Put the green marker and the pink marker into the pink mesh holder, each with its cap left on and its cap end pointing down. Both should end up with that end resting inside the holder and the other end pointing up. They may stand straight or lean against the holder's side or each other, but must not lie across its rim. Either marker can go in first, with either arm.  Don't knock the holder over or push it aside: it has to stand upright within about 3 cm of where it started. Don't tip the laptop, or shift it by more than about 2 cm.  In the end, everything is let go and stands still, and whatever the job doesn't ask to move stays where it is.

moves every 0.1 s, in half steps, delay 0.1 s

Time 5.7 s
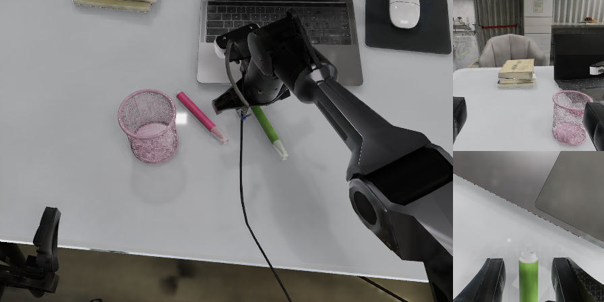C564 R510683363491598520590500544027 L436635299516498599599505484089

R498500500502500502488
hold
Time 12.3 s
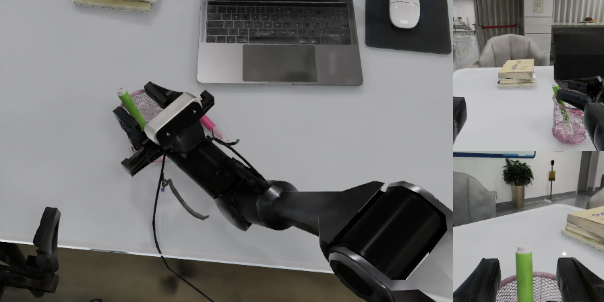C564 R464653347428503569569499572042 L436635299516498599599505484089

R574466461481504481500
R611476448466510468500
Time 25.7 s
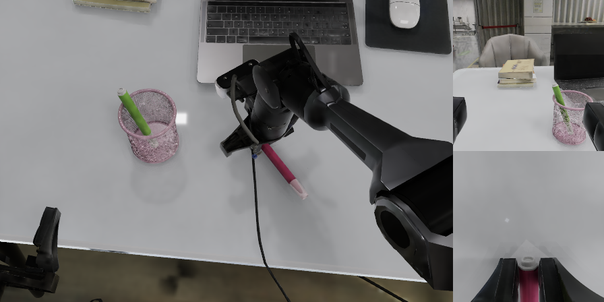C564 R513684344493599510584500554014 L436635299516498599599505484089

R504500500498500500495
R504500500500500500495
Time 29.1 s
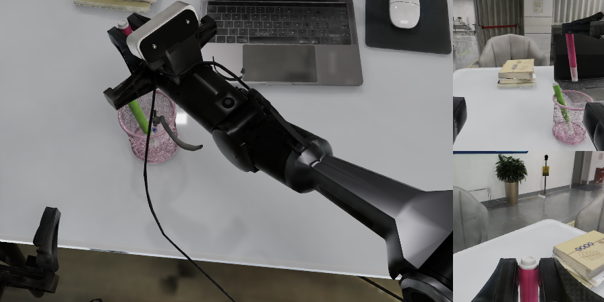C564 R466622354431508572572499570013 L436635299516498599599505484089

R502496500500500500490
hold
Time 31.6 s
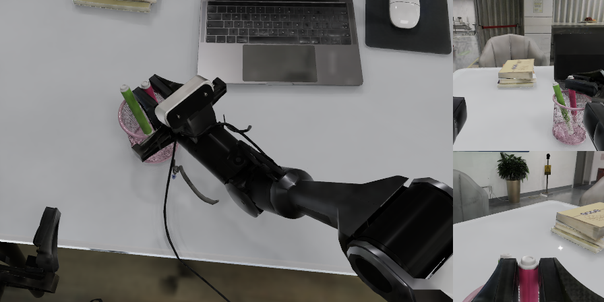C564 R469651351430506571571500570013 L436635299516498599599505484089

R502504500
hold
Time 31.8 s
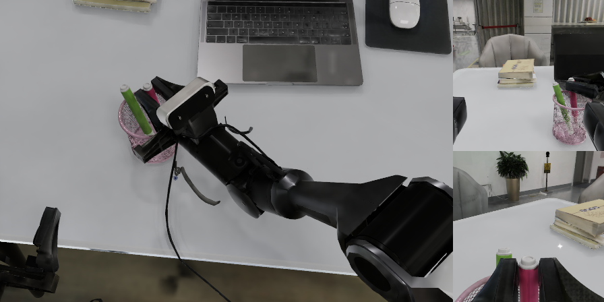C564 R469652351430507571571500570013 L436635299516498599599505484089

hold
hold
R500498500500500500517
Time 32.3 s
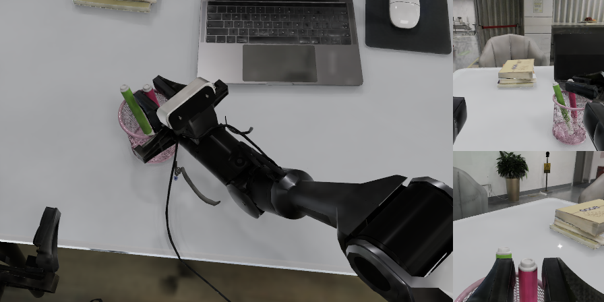C564 R469652351430507571571500570024 L436635299516498599599505484089

hold
hold
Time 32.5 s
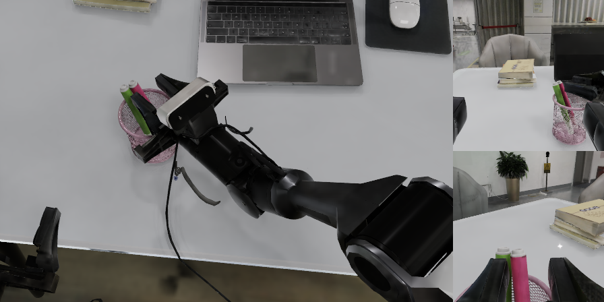C564 R469652351430507571571500570029 L436635299516498599599505484089

hold
R502492498498500498500
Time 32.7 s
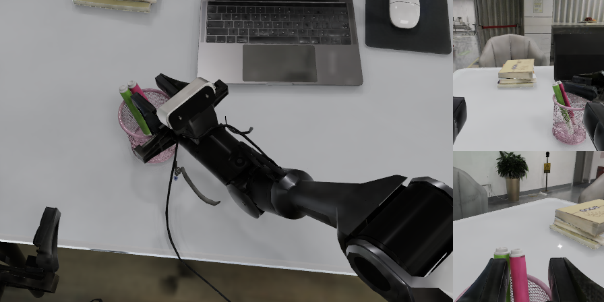C564 R469652351430507571571500570029 L436635299516498599599505484089

R506484494496500496500
R513464487491500491500
R519444481487500485500
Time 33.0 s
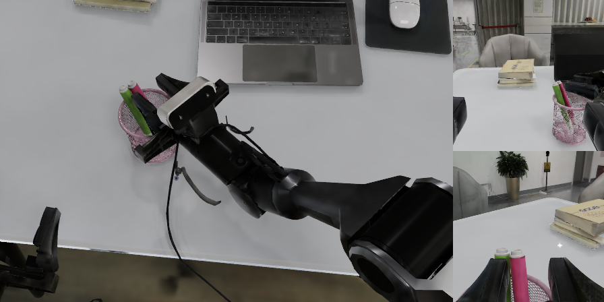C564 R470651350430508571571500570029 L436635299516498599599505484089

R522442476485500483500
R522446474485500485500
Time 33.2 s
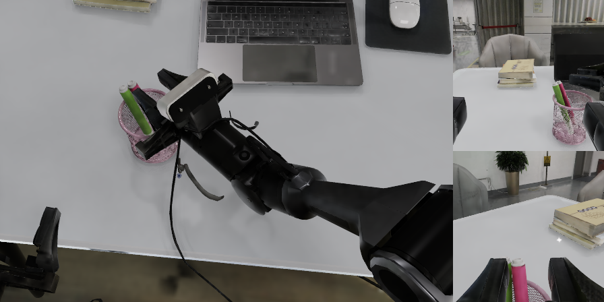C564 R471645349430513571571499570029 L436635299516498599599505484089

R519470479487500487500
R513488485489500489500
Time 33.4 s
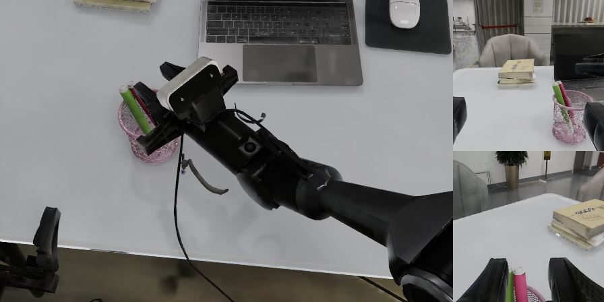C564 R473640347431517570571499570029 L436635299516498599599505484089

R505502492493500492500
R502508494496500494500
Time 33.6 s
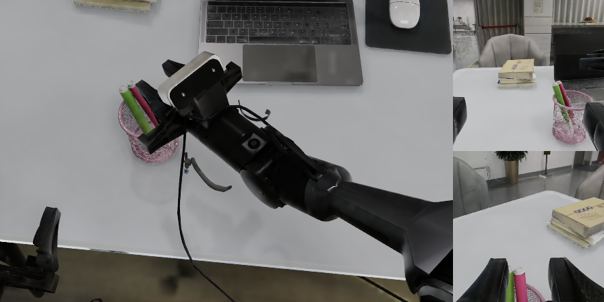C564 R474638346431519570571499570029 L436635299516498599599505484089

R500510496
R500508496
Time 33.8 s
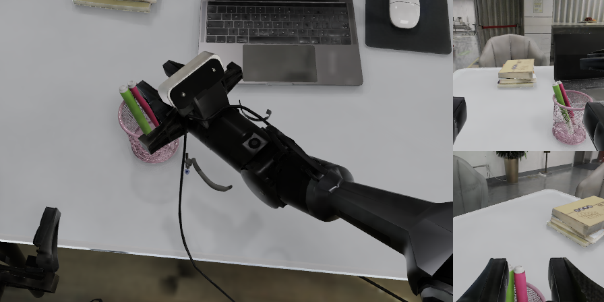C564 R474638346431520570571498570029 L436635299516498599599505484089

R500508496
R500508496
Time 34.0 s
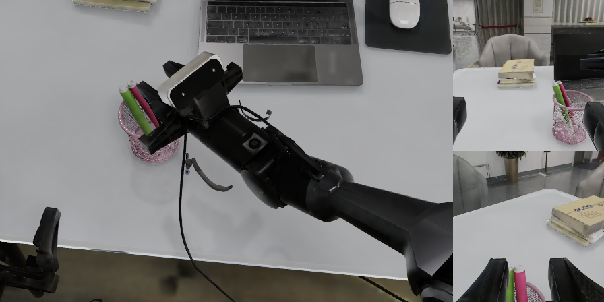C564 R474638346432520570571498570029 L436635299516498599599505484089

R500506498
hold
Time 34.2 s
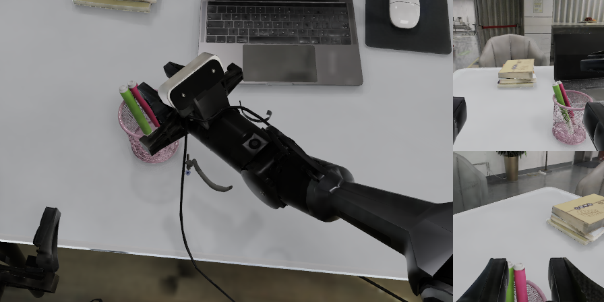C564 R474639346432521570571498570029 L436635299516498599599505484089

hold
hold
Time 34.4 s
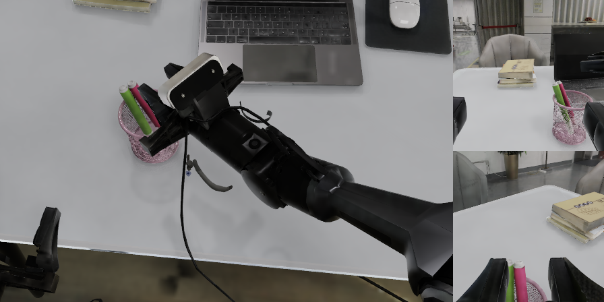C564 R474639346432522570571498570029 L436635299516498599599505484089

hold
hold
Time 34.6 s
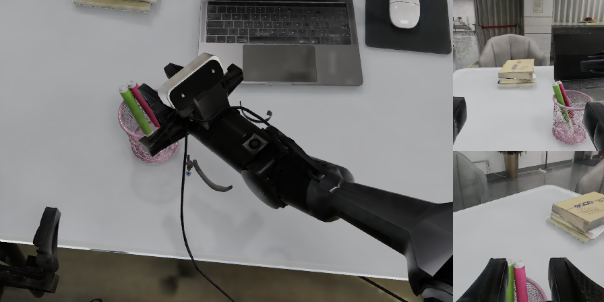C564 R474639346432522570571498570029 L436635299516498599599505484089

hold
hold
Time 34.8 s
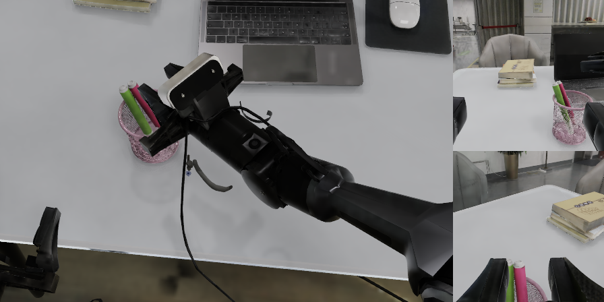C564 R474639346432522570571498570029 L436635299516498599599505484089

hold
hold
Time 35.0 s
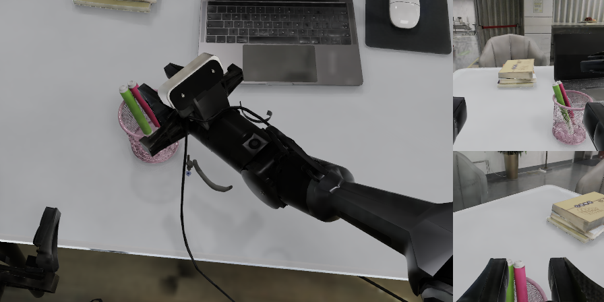C564 R474639346432522570571498570029 L436635299516498599599505484089

hold
hold
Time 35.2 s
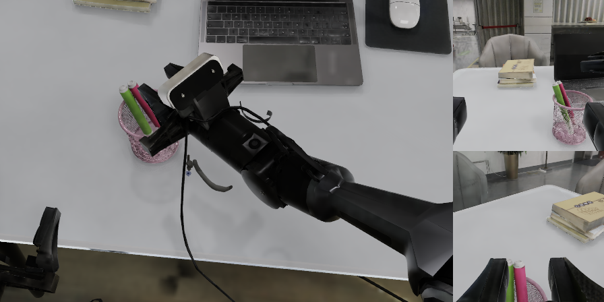C564 R474639346432522570571498570029 L436635299516498599599505484089

hold
hold
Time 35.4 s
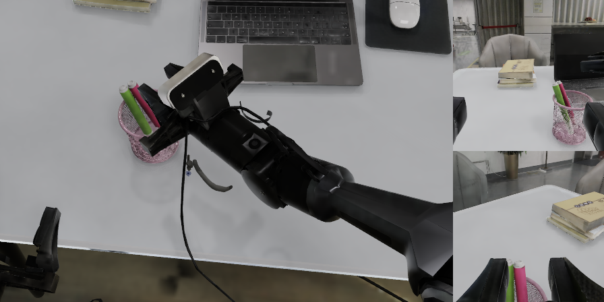C564 R474639346432522570571498570029 L436635299516498599599505484089

hold
hold
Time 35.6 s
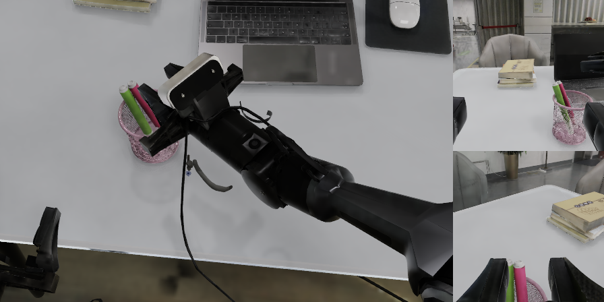C564 R474639346432522570571498570029 L436635299516498599599505484089

done
